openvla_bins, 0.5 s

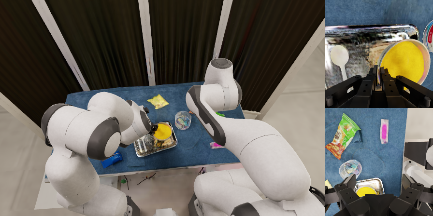R 212 34 927, 4 57 82, 10 82 -57, 85. L -58 148 1155, 33 49 81, 92 -36 -16, 5. Camera 1101, -3 -57 -82

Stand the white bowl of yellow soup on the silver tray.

121 120 144 128 125 123 135 128 128 127 128 128 128 84
